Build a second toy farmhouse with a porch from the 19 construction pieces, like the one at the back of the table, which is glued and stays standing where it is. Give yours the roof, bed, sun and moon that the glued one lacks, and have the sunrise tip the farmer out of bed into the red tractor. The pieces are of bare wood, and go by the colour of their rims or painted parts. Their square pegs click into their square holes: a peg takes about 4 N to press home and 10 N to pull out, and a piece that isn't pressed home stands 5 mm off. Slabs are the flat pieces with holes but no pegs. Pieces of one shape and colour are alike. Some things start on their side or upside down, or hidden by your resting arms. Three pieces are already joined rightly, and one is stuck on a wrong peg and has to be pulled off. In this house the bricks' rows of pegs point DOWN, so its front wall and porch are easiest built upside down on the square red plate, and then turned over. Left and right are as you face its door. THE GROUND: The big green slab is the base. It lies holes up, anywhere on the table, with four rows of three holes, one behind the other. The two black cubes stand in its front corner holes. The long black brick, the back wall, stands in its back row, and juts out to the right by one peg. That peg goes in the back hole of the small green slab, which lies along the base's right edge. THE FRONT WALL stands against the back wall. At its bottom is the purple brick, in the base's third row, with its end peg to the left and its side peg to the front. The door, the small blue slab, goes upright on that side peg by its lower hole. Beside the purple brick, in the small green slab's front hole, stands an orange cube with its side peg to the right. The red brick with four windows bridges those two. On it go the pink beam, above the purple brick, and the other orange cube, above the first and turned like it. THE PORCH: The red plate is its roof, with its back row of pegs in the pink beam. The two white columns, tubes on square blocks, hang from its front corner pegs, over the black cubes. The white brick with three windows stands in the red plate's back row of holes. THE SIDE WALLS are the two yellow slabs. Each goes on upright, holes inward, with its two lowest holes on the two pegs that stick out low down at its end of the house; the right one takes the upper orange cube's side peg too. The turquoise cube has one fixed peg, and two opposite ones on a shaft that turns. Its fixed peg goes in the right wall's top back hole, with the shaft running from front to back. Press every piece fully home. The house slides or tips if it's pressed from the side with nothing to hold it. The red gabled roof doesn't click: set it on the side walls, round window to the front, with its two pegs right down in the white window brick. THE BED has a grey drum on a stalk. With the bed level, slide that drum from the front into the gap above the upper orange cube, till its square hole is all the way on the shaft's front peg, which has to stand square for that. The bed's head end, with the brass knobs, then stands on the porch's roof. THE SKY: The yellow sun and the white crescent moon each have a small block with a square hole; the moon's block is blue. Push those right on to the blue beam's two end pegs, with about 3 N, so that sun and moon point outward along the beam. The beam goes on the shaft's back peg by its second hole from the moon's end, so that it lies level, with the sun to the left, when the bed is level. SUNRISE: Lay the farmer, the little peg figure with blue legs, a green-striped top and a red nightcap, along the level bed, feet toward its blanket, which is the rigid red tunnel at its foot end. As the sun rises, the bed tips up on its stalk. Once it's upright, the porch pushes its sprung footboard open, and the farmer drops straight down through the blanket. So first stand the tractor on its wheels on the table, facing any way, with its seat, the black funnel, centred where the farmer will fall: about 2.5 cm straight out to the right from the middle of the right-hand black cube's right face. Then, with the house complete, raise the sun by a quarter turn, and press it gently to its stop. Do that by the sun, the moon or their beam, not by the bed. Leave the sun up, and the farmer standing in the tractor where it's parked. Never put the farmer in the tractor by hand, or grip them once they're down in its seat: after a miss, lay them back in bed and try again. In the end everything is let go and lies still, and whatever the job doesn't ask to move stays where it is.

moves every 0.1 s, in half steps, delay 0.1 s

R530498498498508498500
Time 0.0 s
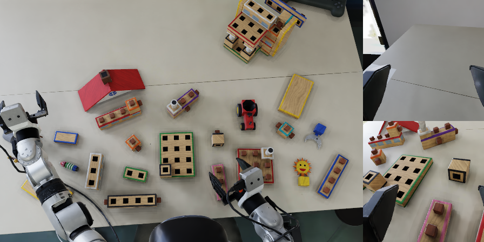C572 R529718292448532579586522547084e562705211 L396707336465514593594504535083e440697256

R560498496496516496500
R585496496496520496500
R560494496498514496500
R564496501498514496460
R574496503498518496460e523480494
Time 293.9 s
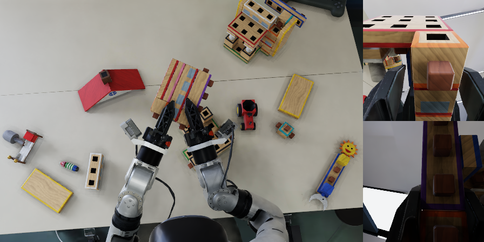C572 R505679322469475592494597524031e552709260 L497679321539481590508403477052e465715244

L507494511
L506494504500500500466
L504494500502500500466
L504492500502500500479
R500496498 L504496500500500500487
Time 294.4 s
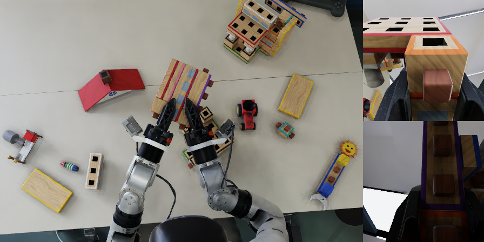C572 R505680322469476592495597523031e552709260 L498679322539481590508403476031e466715245

R500496498 L504496500500500500487
R500496498 L502498500500500500487
hold
hold
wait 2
R498498500500500500514
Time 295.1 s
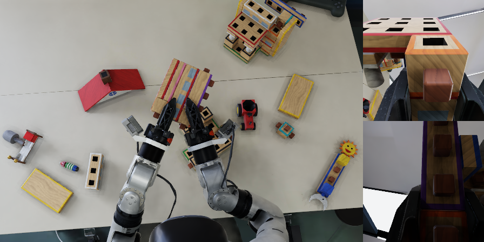C572 R505679322469476592494597524031e552709260 L498679322539481590508403476031e466715245

R498498500500500500514
R498500500500500500510
R500506502 L502496498
R500506502 L502496498
R500506502
R500506502
R500506502
R500506502
R502506502
R502506502
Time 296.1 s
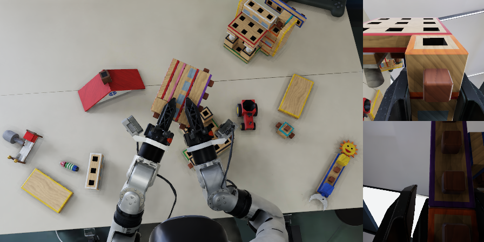C572 R505678322469474591494597525045e552709259 L498679322539482591508403477031e466715245

R502504502
R502504502
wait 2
R507508482
R513512463
R518514447
R518510447
R541508463502498494500
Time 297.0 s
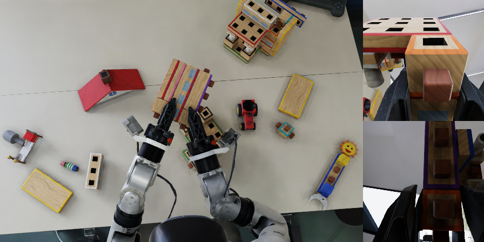C572 R507681316469476592494597524045e555710255 L498679322539482590508403477031e466715245

R564508477503498488500
R575508487501498488500e584470452
R576506498501498490500e574464449
R580502506501498490500
R579502510501498488500
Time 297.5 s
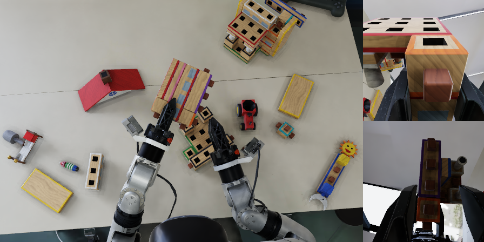C572 R523685313466480592505597523045e567707244 L498679322539482590508403477031e466715245

R577502516501498488500
R580504524503500486500
R584504530504500476500 Le512502497
R580518532500498472500 L506488494504502504490e512500503
R576524536498498472500 L513476489507502511490
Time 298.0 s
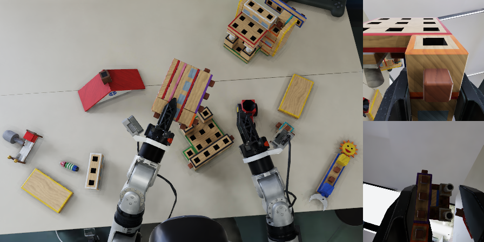C572 R539685318463480591512596526045e563711236 L499678322539481590507403476031e466715246

R571528537496498474500 L515470485507502515490
R563528547496498476500 L515480485513504519490
R554524556498498474500 L515496489514506525490
R542524553496498476500e516478555 L515508493514508525490
R504524548496500470500e492490552 L511512493516508527490
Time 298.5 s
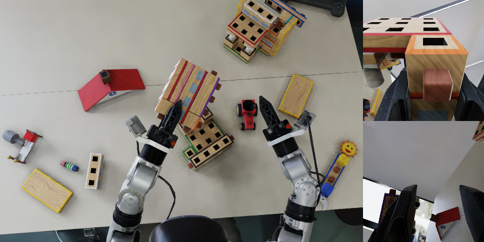C572 R551690330459490591532592524045e565709246 L501674319545478587520408466031e464714247

R467526544497498466500 L515516493520508532490
R470520526498498472500 L515524493521508536490
R481514511497498486500 L512530495521508538490
R496504500 L512532495521508538490
L510536495519506538490
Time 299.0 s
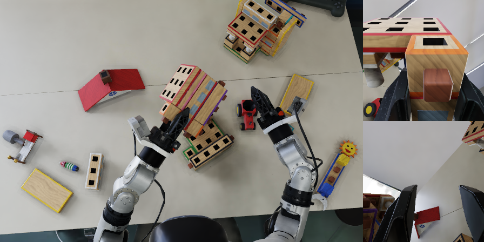C572 R547694335457498590545586523045e564708252 L505677316558476578538423448031e457712247

R498496498 L508538495521506536490
R498496498e492504503 L506540496521506536490
R498496498e490504505 L506544498521504536490
L504546498521504536490
R502496500 L504548498521504536490
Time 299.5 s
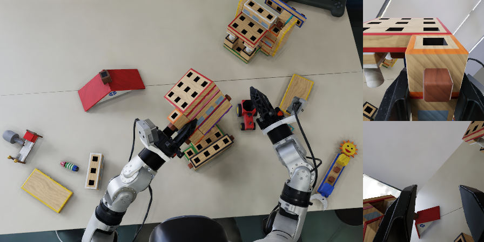C572 R547693335457498590545586523045e563708253 L509684313571480568550447432031e452710247

L500548500521502536490
L500548502523502536490
L500548502523502536490
L498550504525502536490
L498548504526502534490
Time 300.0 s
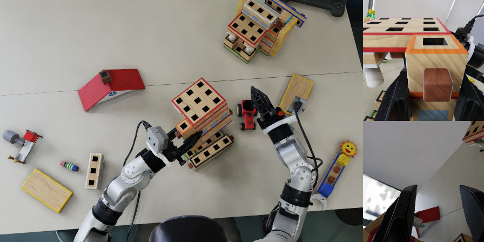C572 R547693335457498590545586523045e563708253 L512694310580490560555471422031e449709246

L498548506528502534490
L500552506528502534490
L495550508520498524490
L493544510511496511490
L491534511506494502490
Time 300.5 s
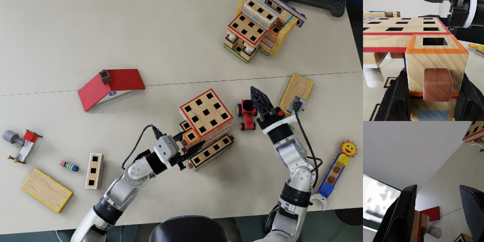C572 R547693335457498590545586523045e563708253 L514707308585500553553498415031e448708246

L491530511504492500490
L489522509504492500490
L489518511502492498490
L489516511502492498490
L489520509500492500490
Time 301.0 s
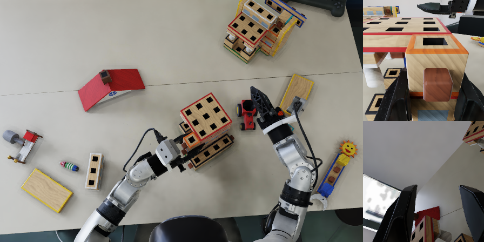C572 R547693335457498590545586523045e563708253 L514711308585500553553500415031e449709245

Re490504503 L489518509502494500490
Re490504505 L489514509502494498490
L489508509502494498490
L489502509502492498490
L489500509500492498490
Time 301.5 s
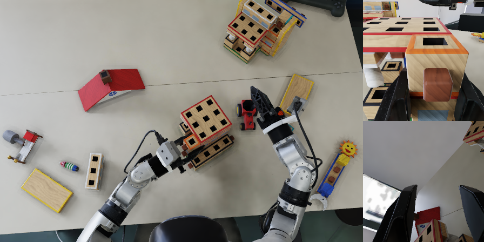C572 R547693335457498590545586523045e561708254 L514715308585501553553501415031e450710245

L489500509500492498490
L489498511500494498490
L489498511500494498490
L489498509500494498490
L491496509502494498490
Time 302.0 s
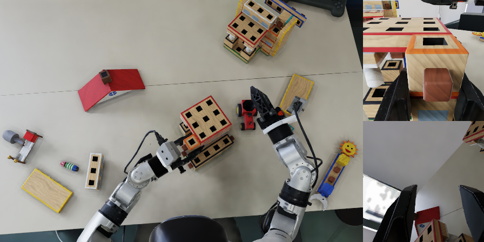C572 R547693335457498590545586523045e561708254 L514715308584501554554501416031e450710245

L494496506
hold
hold
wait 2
L502500494
L505498488500502498490
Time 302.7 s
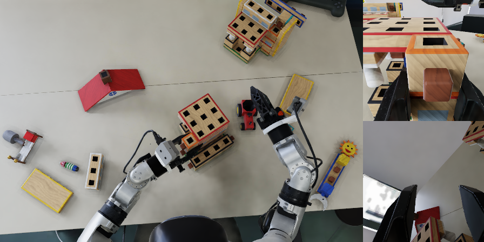C572 R547693335457498590545586523045e561709254 L513715309583500556556501417031e450710244

L507494486
L509494489
L509498491
L507502492
L504506494
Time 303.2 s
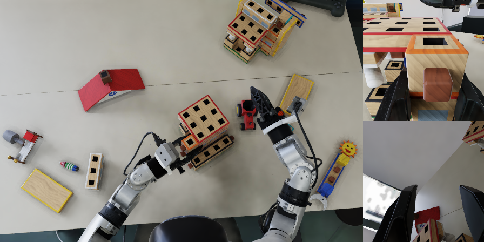C572 R547693335457498590545586523045e561709254 L513714308583499556556500417031e450711243

L504508496
L504506496
L504504496
L504502494
L504502496
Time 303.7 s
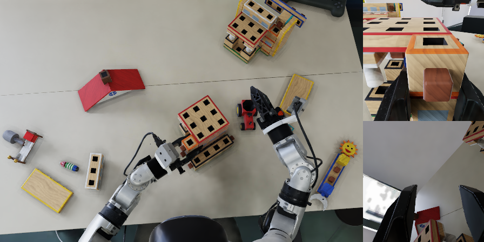C572 R547693335457498590545586523045e561709254 L513715308583499556556500417031e450711243

L504502496
L504500496
L502500498
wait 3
L502500498502500500490
L504502498504502500490
L502504498
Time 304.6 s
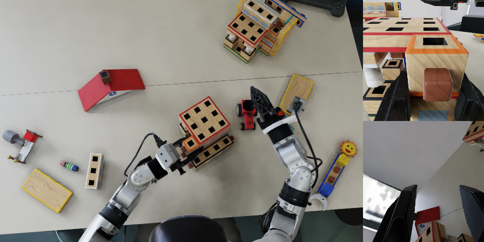C572 R547693335457498590545586523045e561709254 L514715307584498555555501416031e450711243

L500510500
L498506502
L496504504
L500504504
L506506502
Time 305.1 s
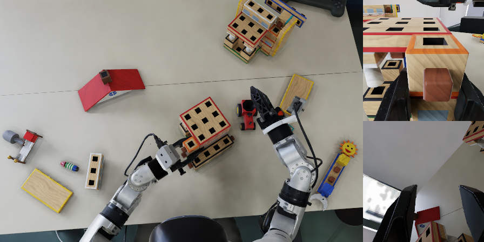C572 R547693335457498590545586523045e561709254 L514716307584497554554502416031e451711243

L504506498
L503506492
L497506492
L492502493
L498502498
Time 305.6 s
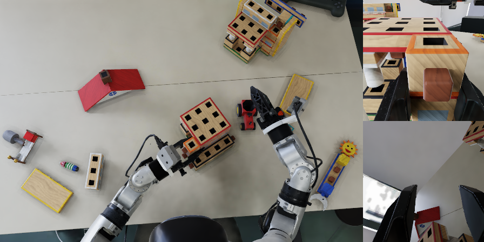C572 R547693335457498590545586523045e561709254 L514717307584498555555501416031e451711243

L502504502
L502506504
L498510504
L498508504498498502490
L498510502
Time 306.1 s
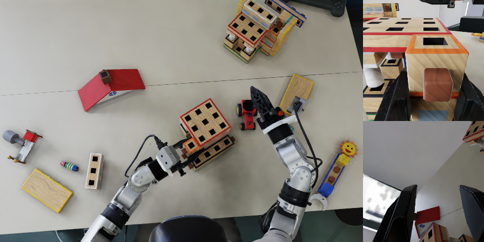C572 R547693335457498590545586523045e561709254 L514717307584497554554502416031e451711243

L500510504
L500510502
L498510502
L498510502
L498510502
L498510502
L498510502
L498508502
L498508502
L500508502
L500506502
L500506500
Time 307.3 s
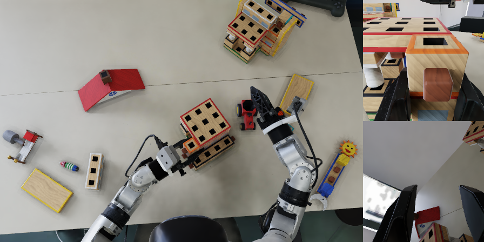C572 R547693335457498590545586523045e561709254 L514717307584497554554502416031e451711243

L500504500
L500504498
L500504498
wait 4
L502500498
L502498500502500500490
L502500500502500500514
L500500500502500500514
L500496500502500498510
